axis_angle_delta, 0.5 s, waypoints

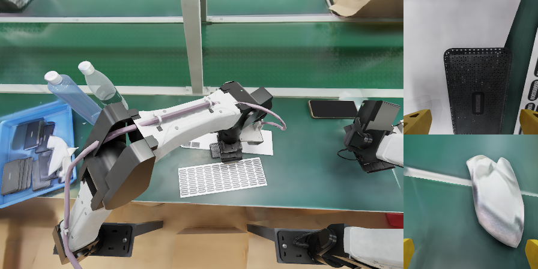R 276 -509 50, 17 -75 -64, -98 -20 -3, 93. L 277 -68 33, 0 -1 -100, -99 -17 0, 74. Camera 70 -4 579, 41 3 -91, 3 -100 -2

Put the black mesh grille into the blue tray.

right position: -4.7 -2.6 1.7; rotation: -0.28 0.14 0.95 11.0; gripper: 9.4
left position: -0.3 0.3 -1.7; rotation: 0.79 0.54 -0.29 1.3; gripper: 7.3
